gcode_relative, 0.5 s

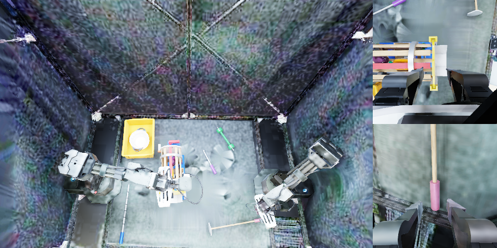R -155 -367 57, -24 -12 -96, 95 18 -26, 32. L -68 73 288, 3 -23 -97, -100 -7 -1, 35. Camera -225 -6 1236, 45 2 -89, 2 -100 -1

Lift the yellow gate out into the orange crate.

T1 G91 G1 X0.0 Y0.0 Z0.0 A0.0 B0.0 C0.0 S32.0
T2 G91 G1 X0.2 Y0.3 Z-2.4 A0.1 B0.1 C-0.1 S36.1
